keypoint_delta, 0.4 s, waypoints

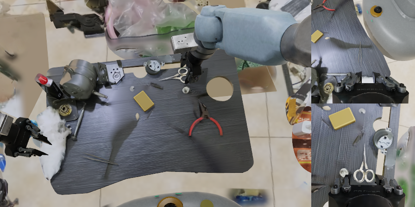R 88 1113 421, -17 98 -4, -22 0 98, 54. L -273 965 165, 41 90 -11, -26 0 -97, 25. Camera 1126, 0 96 28, 100 0 0

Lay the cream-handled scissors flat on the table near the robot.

R500481500496501519504501481 L500500500499500496501500504
